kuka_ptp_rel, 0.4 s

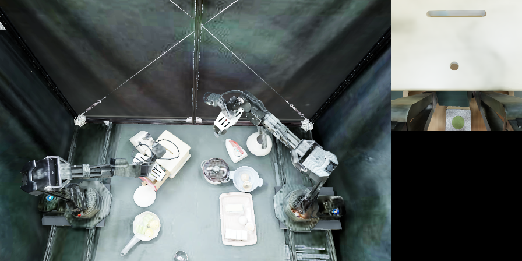R joints -44 11 -19 18 90 0, 256 -105 260, -13 29 -95, -72 63 29, 39. L joints 19 -6 44 31 33 -59, 164 166 71, 38 -26 -89, -59 -81 -2, 42. Camera -212 14 1232, 44 -2 -90, 1 -100 2

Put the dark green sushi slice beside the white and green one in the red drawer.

R: GRIP(40.0)
L: PTP_REL {A1 -3.42, A2 -7.79, A3 -1.56, A4 -5.17, A5 10.42, A6 4.69}
L: GRIP(41.8)
